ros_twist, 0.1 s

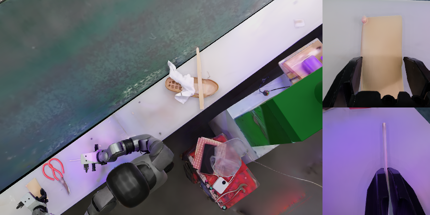R 204 162 12, 37 66 -65, 88 -48 0, 4. L 204 433 15, 67 0 -74, 1 -100 1, 49. Camera 9 -138 1468, 13 -9 -99, -59 -81 0

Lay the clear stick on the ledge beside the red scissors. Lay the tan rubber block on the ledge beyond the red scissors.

right_twist: {linear: {x: 0.000, y: 0.000, z: 0.000}, angular: {x: 0.00, y: 0.00, z: 0.00}}
right_gripper: {position: 0.000}
left_twist: {linear: {x: 0.000, y: 0.000, z: 0.000}, angular: {x: 0.00, y: 0.00, z: 0.00}}
left_gripper: {position: 0.030}
